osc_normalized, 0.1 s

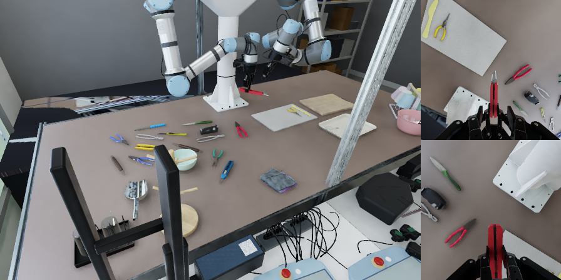R 293 -18 212, 0 0 -100, -56 83 0, 26. L 373 37 308, -28 -19 -94, 56 -83 0, 51. Camera 1445 -870 789, -74 38 -56, 45 89 0

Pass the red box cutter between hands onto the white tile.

[0.000, 0.000, 0.000, 0.000, 0.000, 0.000, 0.99, 0.000, 0.000, 0.000, 0.000, 0.000, 0.000, -0.17]
